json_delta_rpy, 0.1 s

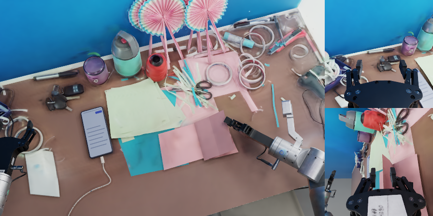R 364 -247 81, 75 62 -24, -1 -35 -94, 27. L 459 330 225, 93 -25 -26, -26 -97 0, 70. Camera 120 31 1035, 34 -9 -94, -26 -97 0

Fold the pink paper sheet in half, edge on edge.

{"right": {"position": {"x": -5.4, "y": -4.7, "z": 9.0}, "rotation": {"roll": 0.2, "pitch": 0.1, "yaw": -0.1}, "grip": 0.85}}
